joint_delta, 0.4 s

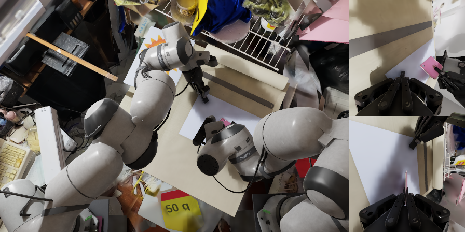R joints 28 6 16 -159 -81 140 66, 321 -217 54, 51 -37 -78, 62 -47 63, 3. L joints 124 -69 -144 -65 -73 92 47, 471 -132 15, -55 -39 -74, -59 -44 68, 0. Camera 3 14 1207, 32 -1 -95, -3 -100 0

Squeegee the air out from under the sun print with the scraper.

R566512560487592483541497 L503485499513496512497499
